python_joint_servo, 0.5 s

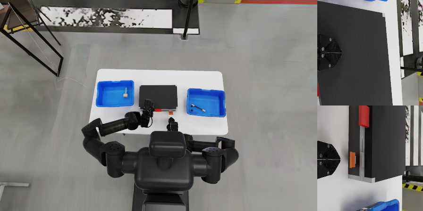R joints -27 -43 90 -119 -55 -8 -75, 332 -63 64, 82 5 -58, 6 -100 0, 0. L joints -40 51 -73 -123 86 16 65, 437 107 112, 71 -8 -70, -11 -99 0, 0. Camera 26 19 1330, 31 2 -95, 5 -100 0
right.servo_j([-0.468, -0.751, 1.574, -2.080, -0.965, -0.143, -1.308])
right.gripper.move(0.000)
left.servo_j([-0.705, 0.891, -1.273, -2.148, 1.505, 0.271, 1.133])
left.gripper.move(0.000)

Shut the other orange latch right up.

right.servo_j([-0.445, -0.753, 1.546, -2.077, -0.953, -0.128, -1.297])
left.servo_j([-0.701, 0.886, -1.277, -2.140, 1.506, 0.272, 1.131])
